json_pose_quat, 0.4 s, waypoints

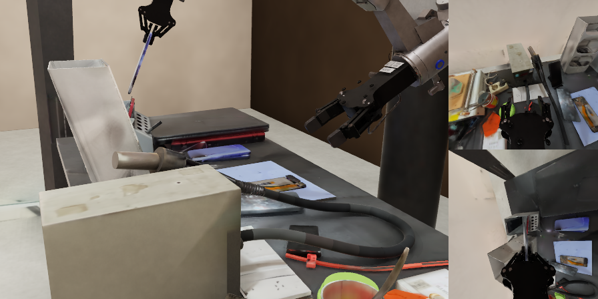R 489 -349 297, 39 -7 -92, -91 16 -39, 6. L 365 236 213, 81 -10 -57, -14 -99 -2, 70. Camera 709 778 384, -33 -90 -30, -94 34 0
{"right": {"position": [0.489, -0.349, 0.297], "rotation": [0.128, -0.630, 0.751, -0.153], "gripper": 0.006}, "left": {"position": [0.365, 0.236, 0.213], "rotation": [0.023, 0.885, -0.065, 0.461], "gripper": 0.070}}

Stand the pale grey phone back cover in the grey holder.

{"right": {"position": [0.542, -0.359, 0.287], "rotation": [0.101, -0.634, 0.756, -0.124], "gripper": 0.000}}
